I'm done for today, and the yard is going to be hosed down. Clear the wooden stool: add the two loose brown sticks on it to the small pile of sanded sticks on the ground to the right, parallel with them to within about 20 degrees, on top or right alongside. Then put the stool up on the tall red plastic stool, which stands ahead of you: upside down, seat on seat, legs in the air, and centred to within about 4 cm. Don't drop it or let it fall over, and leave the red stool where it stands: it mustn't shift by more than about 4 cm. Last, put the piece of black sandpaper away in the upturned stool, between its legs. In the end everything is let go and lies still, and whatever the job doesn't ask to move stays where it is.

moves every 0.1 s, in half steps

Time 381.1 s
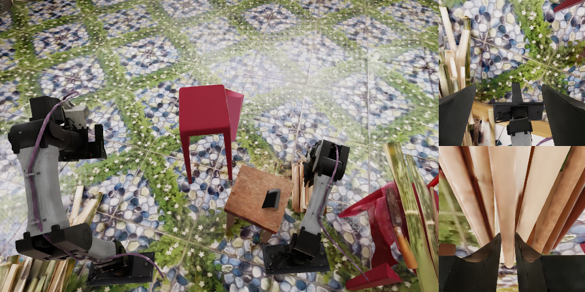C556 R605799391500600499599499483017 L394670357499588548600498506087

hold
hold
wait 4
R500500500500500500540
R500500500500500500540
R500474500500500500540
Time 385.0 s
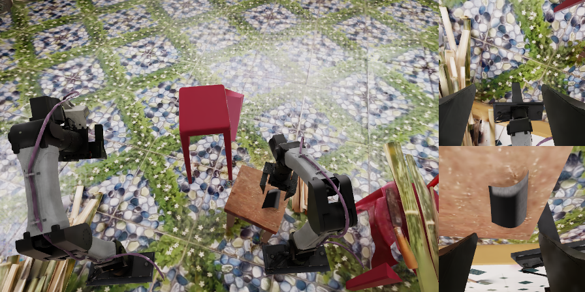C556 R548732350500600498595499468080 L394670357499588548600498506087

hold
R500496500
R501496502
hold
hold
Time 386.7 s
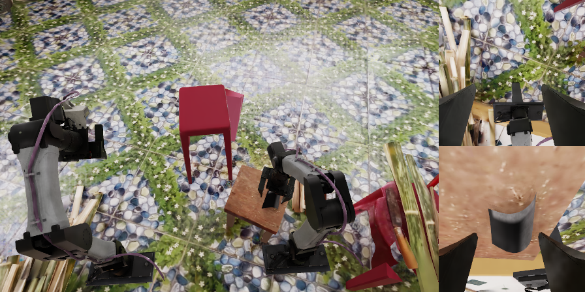C556 R547743351499600502595502468080 L394670357499588548600498506087

R505520493493500498500
R505516493493500498500
R505512493493500498500
R505512493493500498500
R505512493493500498500
R505512493493500498500
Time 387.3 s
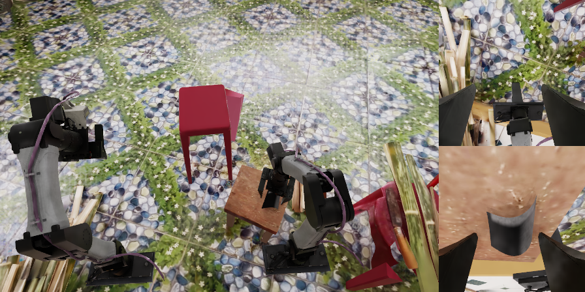C556 R547744351499600501595501468080 L394670357499588548600498506087

R505510496
R504506499
R504502499
hold
hold
hold
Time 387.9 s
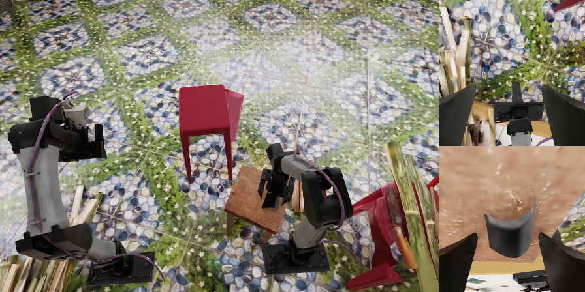C556 R547745350500600499595500468080 L394670357499588548600498506087

R501502502500500500460
R501504502500500500460
R501504502500500500473
R503504500500500500480
R503502500500500500480
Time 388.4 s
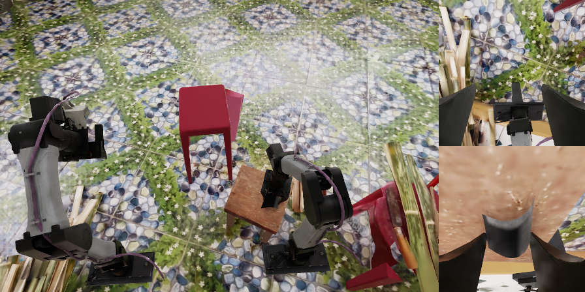C556 R547745350500600499595500468056 L394670357499588548600498506087

R503502500500500500480
R501474502
R503446503
R511412535502496499490
R515388581511494501490
R526410636518490503490
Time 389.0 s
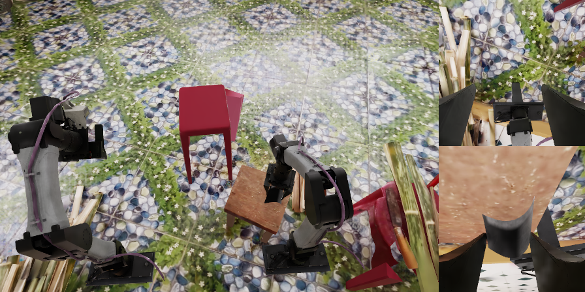C556 R550734355500600495595498468056 L394670357499588548600498506087

R540448656514486501490
R550486658504482499490
R553494656503478500490
R551510657506476501490
R550524656506476501490
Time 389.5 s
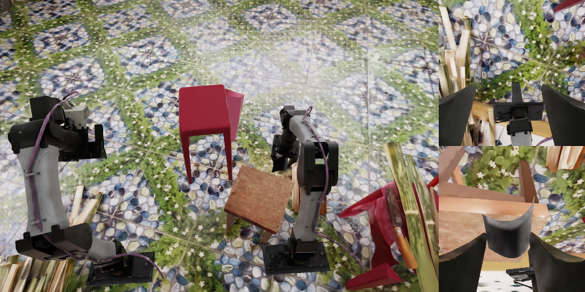C556 R560734388500600498597500476056 L394670357499588548600498506087

R538570619504476499490
R528608588504476499490
R516632544502476499490
R508642522503478500490
R504646502500480500490
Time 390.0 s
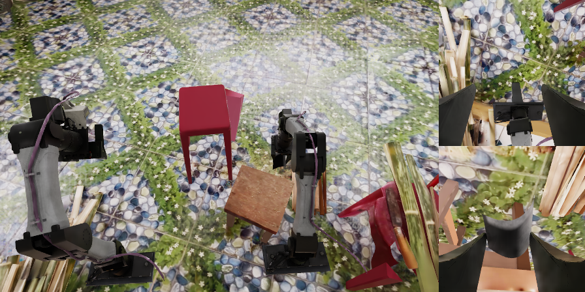C556 R565761403500600502599500489056 L394670357499588548600498506087

R502654483493482501490
R501654479490486500490
R498648478493488501490
R497628487496490501490
R495612488496492501490
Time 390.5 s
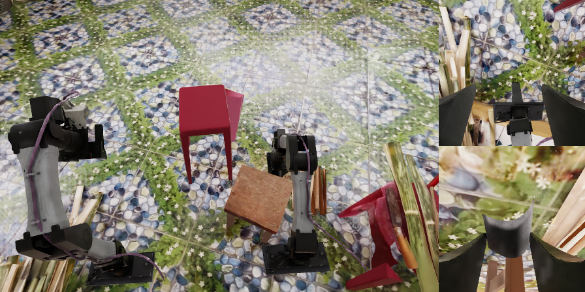C556 R565793400500600499600500497056 L394670357499588548600498506087

R496592495497494500490
R496574511
R496550524
R497534528506500501490
R498516525
